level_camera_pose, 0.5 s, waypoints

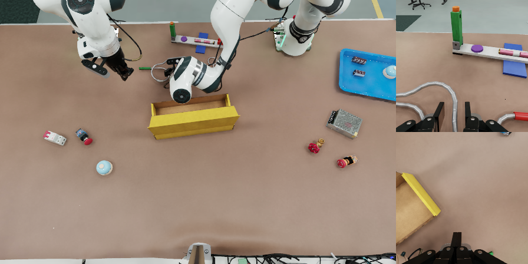R -302 801 534, 1 100 0, -88 1 47, 1. L -114 1003 728, -11 58 81, 99 2 13, 32. Camera 1044, -1 94 35, 100 1 0
R424700384501600500412501547001 L472751432489558581599502513032

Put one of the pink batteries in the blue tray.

R424700384501600500412501547000 L476733426489560579599499514032
